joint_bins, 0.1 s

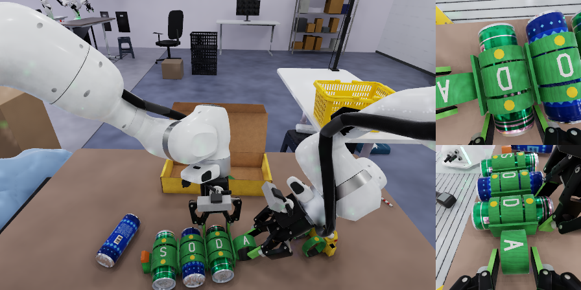R joints 44 -7 -11 -159 85 137 -138, 280 -80 41, -12 77 -62, 99 15 0, 49. L joints -2 20 -44 -122 -4 124 133, 322 9 31, -35 -5 -94, -12 99 0, 61. Camera -113 2 595, 84 1 -54, 2 -100 1

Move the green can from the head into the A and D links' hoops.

124 117 126 125 114 126 139 141 129 128 130 135 129 120 130 177
